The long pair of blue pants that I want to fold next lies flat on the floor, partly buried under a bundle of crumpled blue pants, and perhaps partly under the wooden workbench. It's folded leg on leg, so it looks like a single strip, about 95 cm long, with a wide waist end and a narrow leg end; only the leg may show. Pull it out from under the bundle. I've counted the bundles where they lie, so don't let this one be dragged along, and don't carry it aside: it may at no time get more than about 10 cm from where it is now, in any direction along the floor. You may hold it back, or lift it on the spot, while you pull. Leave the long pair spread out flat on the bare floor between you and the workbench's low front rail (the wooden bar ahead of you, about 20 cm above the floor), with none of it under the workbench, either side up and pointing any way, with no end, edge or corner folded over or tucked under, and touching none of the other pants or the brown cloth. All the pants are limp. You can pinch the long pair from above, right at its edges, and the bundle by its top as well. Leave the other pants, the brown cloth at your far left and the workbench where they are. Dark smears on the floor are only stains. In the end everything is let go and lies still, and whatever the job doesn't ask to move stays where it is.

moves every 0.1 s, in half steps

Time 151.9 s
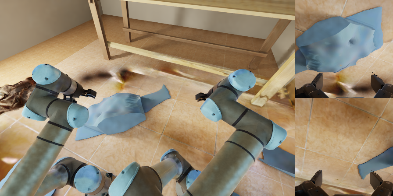C549 R583642369505588547400501508087 L412642378502588547400500504087

R495512521 L516510513498506502500
R491524542500496500500 L531518527494512503500
R483546580498492500493 L562536555491526506500
R479560603498490500493 L581544570489532506500
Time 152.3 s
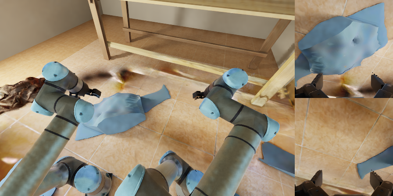C549 R581647378504588547400502505083 L419646384504590543401498514087

R472572624496490501488 L599554585487540508500
R472574626496490501495 L602556587485540509500
R473576628496490501491 L604558590483542509500
R473574628498490500500 L604558590485542509500
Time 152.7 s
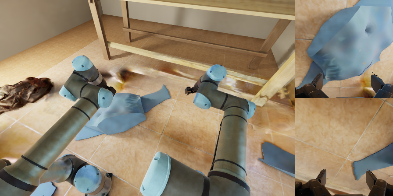C549 R576661402500589545400501499073 L438657400509594533408495540087

R473574630498488500491 L604558590485542509500
R471572631498488500494 L604558588485542509500
R473574630498488500490 L602558588485542509500
R471574629498490500495 L602558588485542509500
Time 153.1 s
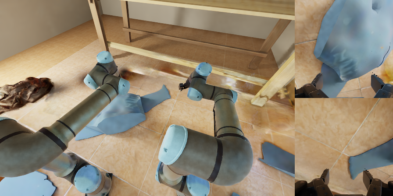C549 R571674426497590544400501491063 L456667416511597521423495563087

R473574630498490500491 L602560590486542511500
R471574629498490500495 L604560588486540511500
R473574630498488500490 L603566582484542511500
R473576628498488500495 L602572576483544509500
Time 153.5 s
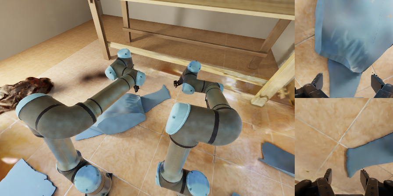C549 R566688450494590543401501484053 L475679432508599508442498582087

R473574630498488500491 L600586564487540508500
R471574629498490500500 L599594557491534510500
R472572626498490500491 L590600540495530509500
R473572620498490500495 L582600531497528509500
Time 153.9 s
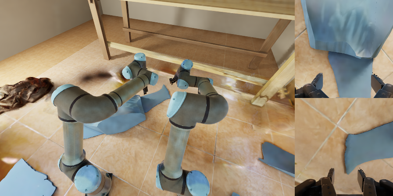C549 R562699470491591541402500478046 L491694441504600502460500592087

R476562601496490501493 L566588519499524506500
R480552586498492500500 L558574517499520506500
R486536561 L538550512499514504500
R489528544500496500500 L528536508498508502500
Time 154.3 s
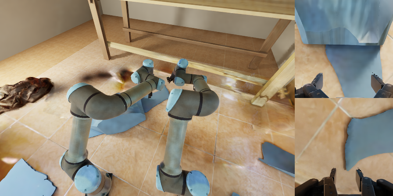C549 R558710488489591540404500473039 L502709444500600500473500596087

R493514521 L513516504
R497508509 L507506503
hold
hold
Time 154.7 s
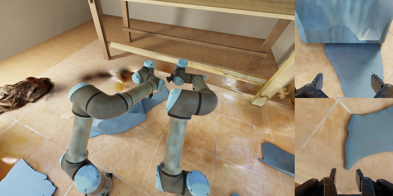C549 R558711490489591539404500472039 L503710445500600500474500597087

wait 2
R498520500493500497500 L498516500
R496540501487500496500 L494532499
R496578501477500494500 L487564496
R494600501470500493500 L481586495
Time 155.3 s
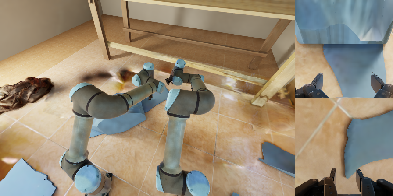C549 R557720490491595530404500472039 L502717444500600500474500597087

R494608503472502492500 L479600493
R495596505481502493500 L477598496
R497578509491502495500 L475586494
R496564511 L470574493
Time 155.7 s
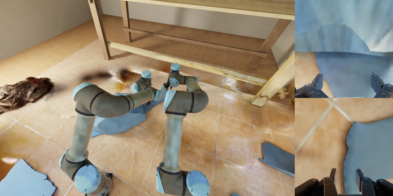C549 R556737491495598519404500473039 L498734443500600500474500597087

R498542511 L466552489
R499530506 L464538490
R501514504500500500460 L470522491
R500506502500500500460 L479510493
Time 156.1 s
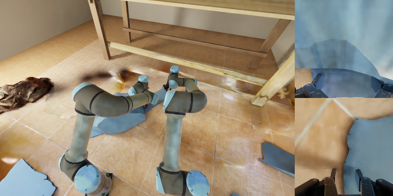C549 R555743492495598519404500473029 L492741442500600500474500597087

R500500500500500500462 L489502498
R500498500500500500480 L496498499
R500498500500500500490
R500498500500500500491
R500498502500500500491
hold
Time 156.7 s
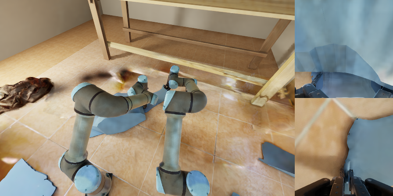C549 R555742492495598519404500473009 L491741441500600500474500597087

hold
hold
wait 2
R521496505
R540490512
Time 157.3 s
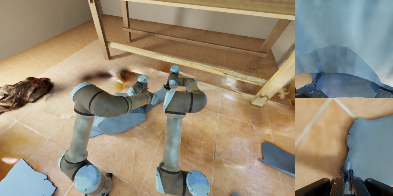C549 R557742492495598519404500473009 L491741441500600500474500597087

R568484519500502500491
R577486524
R579492523
R570498521500502500491
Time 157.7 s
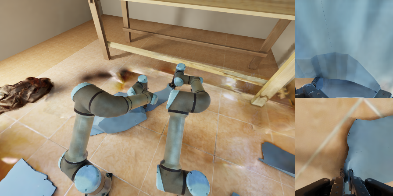C549 R569740496495598519404500473009 L491741441500600500474500597087

R555500515
R543498513
R523498506
R511500502
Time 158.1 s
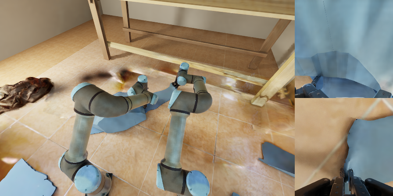C549 R577740498495598519403500474009 L491741441500600500474500597087

hold
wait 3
R522498500500502500491
R541498503500504500491
R575498502500506500491
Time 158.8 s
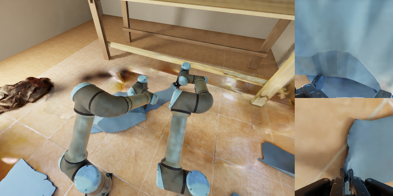C549 R582740498495598519403500476009 L491741441500600500474500597087

R593502499500508500491
R618502489500510500491
R627500483500512500491
R633500474500512500491
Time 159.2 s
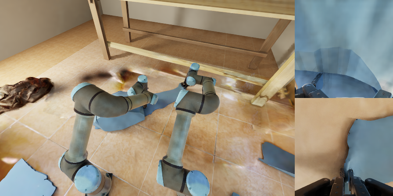C549 R603740496497598519402500482009 L491741441500600500474500597087

R633500470500514500491
R630500464500514500491
R629496460500514500491
R626496455500514500491
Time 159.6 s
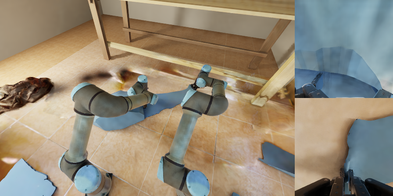C549 R627740489498598519400500491009 L491741441500600500474500597087

R626496451500514500491
R623496445502514500491
R620496443502514500491
R619496438500514500491
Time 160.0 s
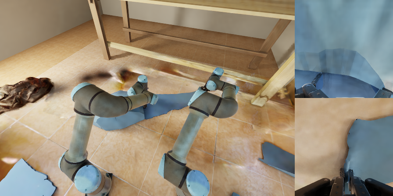C549 R649740479500598520400500500009 L491741441500600500474500597087

R617496436500514500491
R616496430500516500491
R614496430502516500491
R611494427500516500491
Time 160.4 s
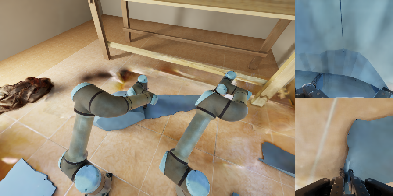C549 R670740466502598520400500510009 L491741441500600500474500597087

R609496425500514500491
R607496421500514500491
R606496418500514500491
R604494416500514500491
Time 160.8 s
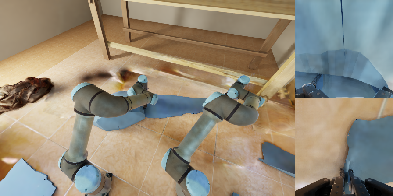C549 R690740452503598519402500519009 L491741441500600500474500597087

R603496414500516500491
R599498411500516500491
R598496409502516498491
R594496405502514498491
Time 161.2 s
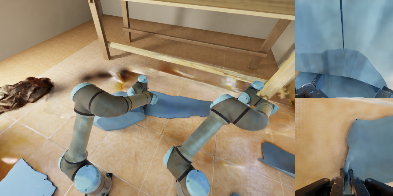C549 R706740437505598519404500527009 L491741441500600500474500597087

R593496403500514500491
R591496402500514500491
R589496402500514500491
R583500403500514500491
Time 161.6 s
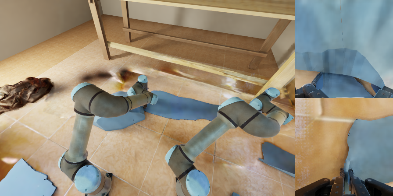C549 R725740417507598518407500537009 L491741441500600500474500597087

R578498406500514500491
R567502416500512500491
R558508423500510500491
R544508438500508500491
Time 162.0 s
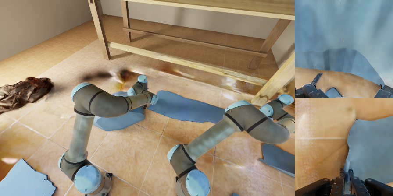C549 R737741401509598517410500544009 L491741441500600500474500597087

R540508447500508500491
R528506461
R521506470
R510502486
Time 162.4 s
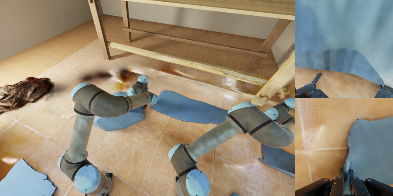C549 R743741394509598517411500546009 L491741441500600500474500597087

R503502495
hold
hold
R500500500500502500523 L511492504
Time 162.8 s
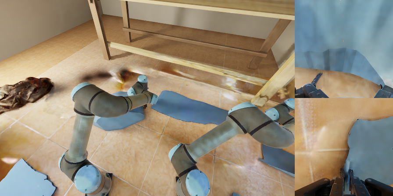C549 R743742394509598517411500547009 L491741441500600500474500597087

R500498500500502500523 L521482507
R500496500500502500527 L536452510
R500496500500500500515 L540432510
R500472500500500500505 L532402509
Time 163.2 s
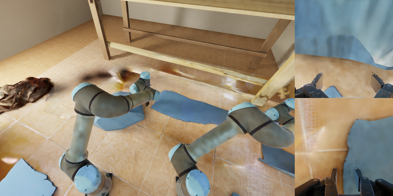C549 R743741394509598517412500547036 L497732443500600500474500597087

R500450498 L519390507
R499404494500500500507 L513380504
R499376492502500500506 L515382504
R500360490502500500510 L512394502
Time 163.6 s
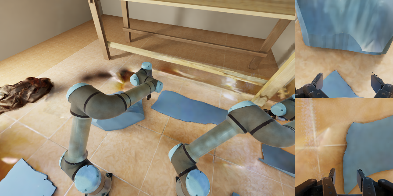C549 R742725393509598517412499547043 L499711444500600500474500597087

R500368490502500498505 L511408502
R499400492500500498506 L508434501
R499426494 L506452501
R500464498 L504476501
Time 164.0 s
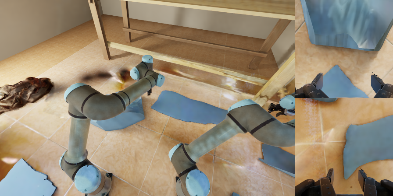C549 R742708392509598518412500547049 L500700444500600500474500597087

R502482500 L502488502
R502496500
hold
hold
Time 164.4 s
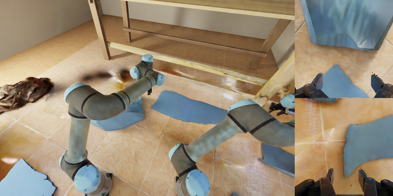C549 R742707392509598518412500547049 L500699444500600500474500597087

hold
hold
hold
hold
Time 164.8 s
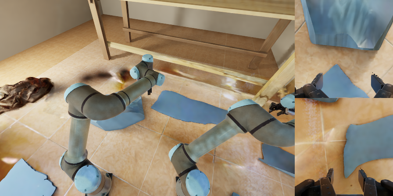C549 R742707392509598518412500547049 L500699444500600500474500597087

hold
hold
hold
hold
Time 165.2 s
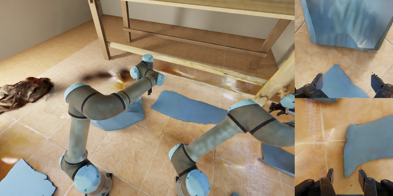C549 R742707392509598518412500547049 L500699444500600500474500597087

hold
hold
hold
hold
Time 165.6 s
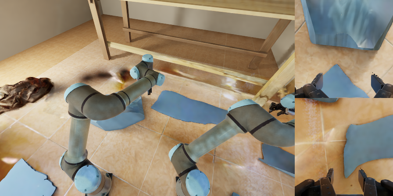C549 R742707392509598518412500547049 L500699444500600500474500597087

done
